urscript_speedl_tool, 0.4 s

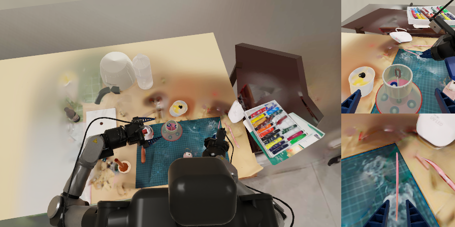R 238 1196 376, 20 64 74, 97 -1 -26, 20. L -76 1018 361, 88 30 36, 38 2 -93, 88. Camera 1217, -1 92 39, 100 1 0

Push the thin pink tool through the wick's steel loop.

speedl(in_tool([0.000, 0.001, 0.017, 0.00, 0.00, 0.00]), a=5) # right
rq_move(205) # right
speedl(in_tool([0.000, 0.000, 0.000, 0.00, 0.00, 0.00]), a=5) # left
rq_move(32) # left
